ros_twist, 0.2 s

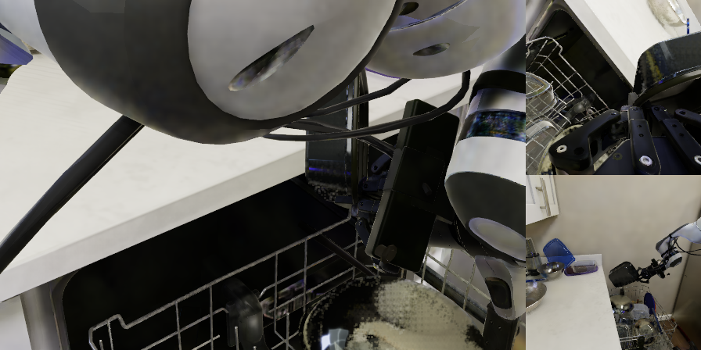R 566 182 67, 4 89 -45, 65 32 69, 5. Camera 52 -270 568, 54 61 -57, 75 -66 0

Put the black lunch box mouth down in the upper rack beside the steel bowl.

twist: {linear: {x: -0.042, y: 0.012, z: -0.079}, angular: {x: 0.16, y: 0.59, z: -0.38}}
gripper: {position: 0.000}
